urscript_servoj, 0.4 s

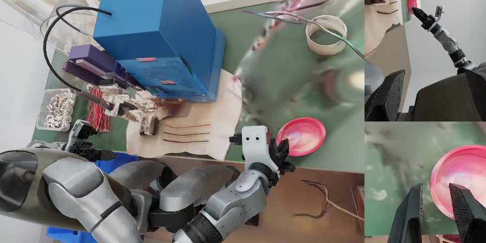R joints 40 -47 -26 2 36 9 24, 131 -406 34, 70 -15 -70, 0 -98 21, 25. L joints 14 35 -7 -20 -75 70 -44, 83 14 94, 2 -100 0, -6 -1 100, 61. Camera -3 -550 722, 23 47 -85, 11 -88 -46
servoj([0.7053, -0.8196, -0.4477, 0.0394, 0.6246, 0.1552, 0.4173]) # right
rq_move(178) # right
servoj([0.2369, 0.6063, -0.1180, -0.3424, -1.3045, 1.2171, -0.7752]) # left
rq_move(65) # left

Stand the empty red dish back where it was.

servoj([0.7247, -0.8234, -0.4659, 0.0095, 0.6400, 0.1617, 0.4130]) # right
rq_move(176) # right
rq_move(62) # left
